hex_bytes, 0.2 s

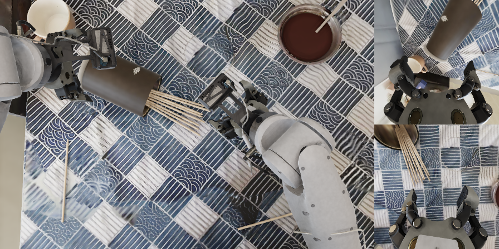R 72 778 132, -41 79 46, 69 -7 72, 104. L -225 691 193, 25 93 25, 16 21 -96, 121. Camera 866, -2 99 11, 100 2 0

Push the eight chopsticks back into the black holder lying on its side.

8107448CD89D7AB7442E582E7F286972477698D000
